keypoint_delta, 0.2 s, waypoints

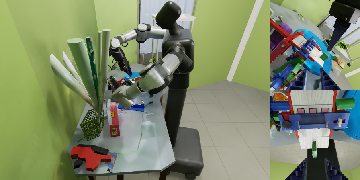R -33 633 1129, 41 91 -8, 19 0 98, 30. L -70 632 1003, -2 21 98, 69 -70 16, 24. Camera 886, 0 57 82, 100 0 0

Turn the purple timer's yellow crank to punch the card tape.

R500499498501500496502500505 L500500500504497501497504499
